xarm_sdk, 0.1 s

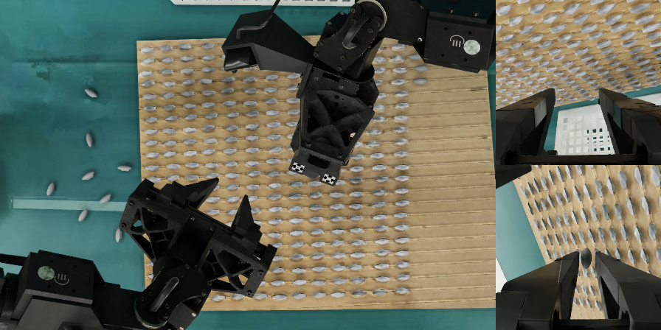R 29 -43 101, -57 20 -79, 74 -27 -61, 6. L -14 56 97, 47 -25 -85, 46 89 -1, 29. Camera -5 10 686, 5 3 -100, 1 -100 -3
right.set_servo_cartesian([29.0, -42.7, 101.2, -142.5, 0.4, 70.1])
right.set_gripper_position(96)
left.set_servo_cartesian([-13.6, 56.3, 96.7, -179.6, 31.9, 153.1])
left.set_gripper_position(438)

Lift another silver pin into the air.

right.set_servo_cartesian([53.2, -70.4, 95.7, -146.9, 0.6, 72.2])
right.set_gripper_position(41)
left.set_servo_cartesian([5.8, 81.9, 89.1, -180.0, 30.8, 152.1])
left.set_gripper_position(428)
